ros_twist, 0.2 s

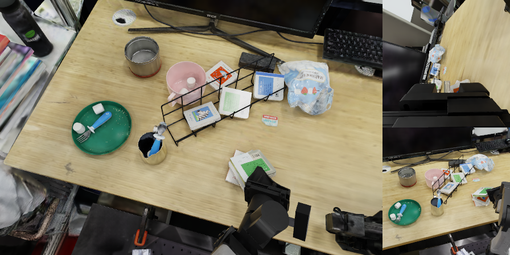R 365 -133 89, 88 -28 -38, -45 -29 -84, 12. Camera 151 -7 753, 40 11 -91, 26 -97 0

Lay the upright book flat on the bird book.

twist: {linear: {x: 0.002, y: -0.001, z: -0.025}, angular: {x: 0.00, y: -0.02, z: -0.01}}
gripper: {position: 0.008}
